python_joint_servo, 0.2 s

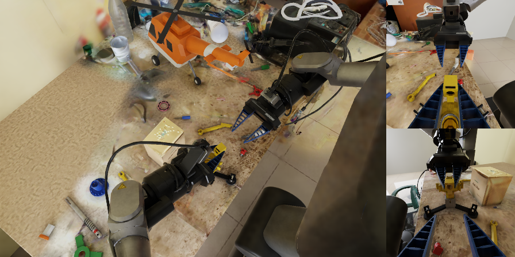R joints 9 -35 8 -77 62 -73 -30, 224 -138 95, 25 93 -26, 97 -26 0, 46. L joints -37 33 -61 -64 -42 -60 28, 249 -44 113, -24 -93 -27, -97 25 1, 21. Camera 156 215 733, 27 -40 -88, -82 -57 0
right.servo_j([0.151, -0.604, 0.137, -1.339, 1.078, -1.266, -0.529])
right.gripper.move(0.046)
left.servo_j([-0.649, 0.571, -1.066, -1.124, -0.728, -1.046, 0.492])
left.gripper.move(0.021)

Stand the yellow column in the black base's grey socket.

right.servo_j([0.246, -0.706, 0.104, -1.515, 1.133, -1.152, -0.374])
right.gripper.move(0.040)
left.servo_j([-0.648, 0.570, -1.064, -1.118, -0.725, -1.052, 0.497])
left.gripper.move(0.034)
